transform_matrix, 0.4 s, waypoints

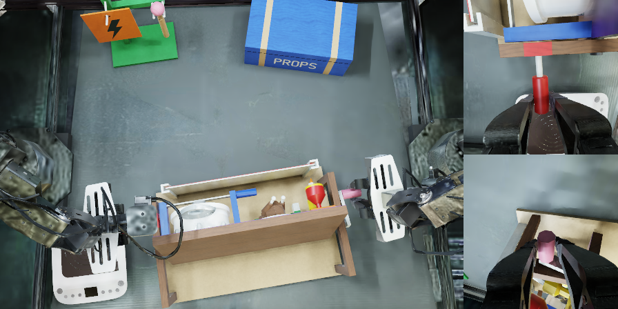R -66 -223 106, 23 24 -95, -95 -14 -26, 19. L -123 225 118, 4 -25 -97, -99 -13 -1, 16. Camera -163 12 949, 21 1 -98, -2 -100 -1
right matrix: 0.196 -0.954 0.225 -0.066 -0.961 -0.141 0.236 -0.223 -0.194 -0.263 -0.945 0.106; gripper: 0.019
left matrix: 0.120 -0.992 0.037 -0.123 -0.960 -0.126 -0.249 0.225 0.252 -0.005 -0.968 0.118; gripper: 0.016

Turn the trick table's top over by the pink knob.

right matrix: 0.197 -0.955 0.223 -0.066 -0.959 -0.141 0.244 -0.223 -0.202 -0.262 -0.944 0.127; gripper: 0.007
left matrix: 0.120 -0.992 0.036 -0.123 -0.960 -0.125 -0.249 0.225 0.251 -0.005 -0.968 0.118; gripper: 0.007
